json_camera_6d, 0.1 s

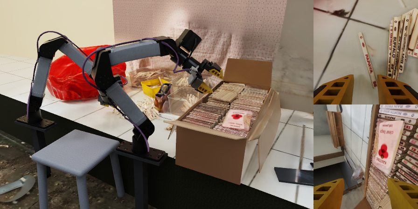R 216 -76 991, 79 61 -7, -51 71 48, 56. L -252 5 1489, 10 51 86, 97 14 -19, 28. Camera 614, 0 -92 -38
{"right": {"position": [0.216, -0.076, 0.991], "rotation": [-0.342, 0.347, -0.873, -0.510, 0.712, 0.483], "gripper": 0.056}, "left": {"position": [-0.252, 0.005, 1.489], "rotation": [0.219, -0.850, 0.479, 0.971, 0.142, -0.192], "gripper": 0.028}}

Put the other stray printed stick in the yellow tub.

{"right": {"position": [0.216, -0.076, 0.992], "rotation": [-0.342, 0.348, -0.873, -0.509, 0.712, 0.484], "gripper": 0.056}, "left": {"position": [-0.244, -0.005, 1.490], "rotation": [0.182, -0.879, 0.442, 0.975, 0.103, -0.198], "gripper": 0.028}}
